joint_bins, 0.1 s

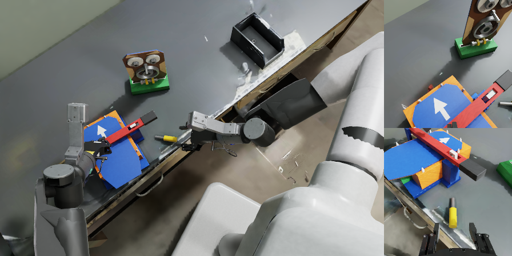R joints -7 79 -48 -127 61 -1 -31, 354 -203 59, 76 28 -59, 35 -94 0, 49. L joints -69 20 80 -72 -55 46 -20, 545 -63 114, 27 -55 -79, -90 -44 0, 0. Camera 193 22 965, 16 -28 -95, -87 -49 0

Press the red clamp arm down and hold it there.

132 115 128 137 125 134 129 110 130 127 129 130 129 125 128 0
